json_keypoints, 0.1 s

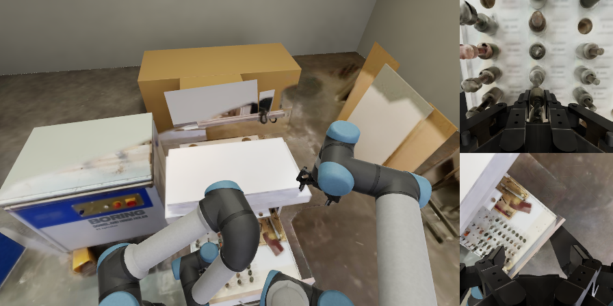R 327 -301 313, -3 0 -100, -64 -77 2, 85. L 240 76 -244, 0 1 -100, 17 -99 -1, 17. Camera -102 -1 987, 69 -1 -73, -1 -100 0
{"right": {"points": [330.6, -300.7, 433.0, 360.8, -260.4, 312.1, 293.5, -340.8, 314.0]}, "left": {"points": [240.1, 74.8, -124.4, 243.3, 57.4, -244.5, 237.0, 94.1, -244.3]}}

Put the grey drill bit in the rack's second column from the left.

{"right": {"points": [330.6, -300.7, 432.9, 360.8, -260.4, 312.0, 293.4, -340.9, 313.9]}, "left": {"points": [240.3, 74.9, -124.4, 244.5, 50.5, -244.6, 235.8, 100.9, -244.2]}}
